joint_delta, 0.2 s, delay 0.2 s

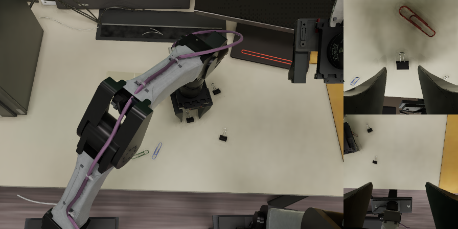R joints -10 84 111 -87 -5 -9, 273 -271 318, 51 -1 -86, 0 -100 1, 87. L joints -40 134 110 -68 0 -53, 304 -64 23, -2 2 -100, 21 -98 -2, 49. Camera 2 11 818, 35 -3 -93, -2 -100 3

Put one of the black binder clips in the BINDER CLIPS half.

R500500500500500500501 L495481475512502491501
